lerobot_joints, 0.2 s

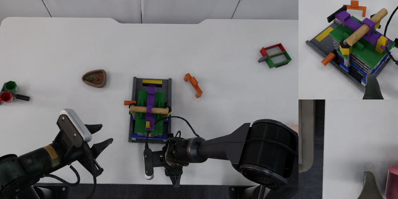R joints 65 110 -40 -11 24 -20, 115 -74 14, 0 0 -100, 100 8 0, 41. L joints -50 41 -23 -3 22 3, 153 118 255, 50 -64 -59, -78 -63 2, 40. Camera -1 1 858, 38 0 -92, -1 -100 0
{"right_j1.pos": 64.7, "right_j2.pos": 110.4, "right_j3.pos": -40.0, "right_j4.pos": -11.2, "right_j5.pos": 24.3, "right_j6.pos": -19.7, "right_grip.pos": 42, "left_j1.pos": -50.4, "left_j2.pos": 40.9, "left_j3.pos": -22.6, "left_j4.pos": -3.3, "left_j5.pos": 21.7, "left_j6.pos": 3.3, "left_grip.pos": 40}

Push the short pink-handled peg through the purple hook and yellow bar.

{"right_j1.pos": 64.6, "right_j2.pos": 110.5, "right_j3.pos": -40.0, "right_j4.pos": -11.2, "right_j5.pos": 24.2, "right_j6.pos": -19.7, "right_grip.pos": 0, "left_j1.pos": -50.4, "left_j2.pos": 40.9, "left_j3.pos": -22.6, "left_j4.pos": -3.3, "left_j5.pos": 21.7, "left_j6.pos": 3.3, "left_grip.pos": 41}
